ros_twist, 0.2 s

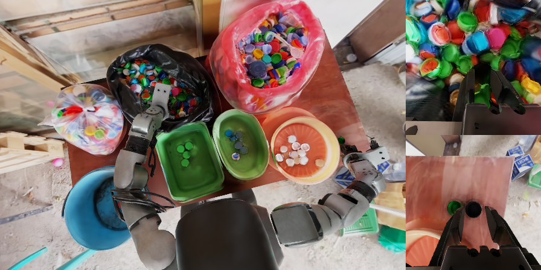R 72 -540 19, 29 -51 -81, -96 -16 -24, 34. L 417 83 59, 51 -24 -83, -47 -88 -4, 24. Camera 160 7 724, 16 -4 -99, -25 -97 0

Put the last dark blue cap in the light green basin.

right_twist: {linear: {x: -0.005, y: 0.013, z: 0.131}, angular: {x: -0.05, y: 0.14, z: 0.74}}
right_gripper: {position: 0.035}
left_twist: {linear: {x: 0.001, y: -0.001, z: 0.002}, angular: {x: -0.02, y: 0.00, z: -0.01}}
left_gripper: {position: 0.016}
